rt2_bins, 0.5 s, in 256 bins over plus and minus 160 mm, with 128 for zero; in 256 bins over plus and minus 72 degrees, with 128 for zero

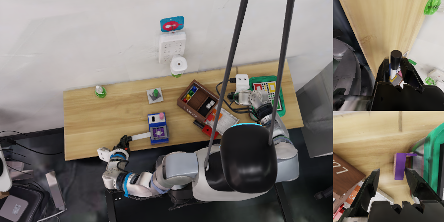R 323 -115 43, 37 0 -93, 1 -100 0, 51. L 138 338 50, 73 -9 -67, 68 14 72, 20. Camera -71 178 1220, 27 0 -96, 0 -100 0

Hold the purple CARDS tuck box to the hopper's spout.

0 129 139 132 128 128 126 92 128 128 128 128 128 128 255
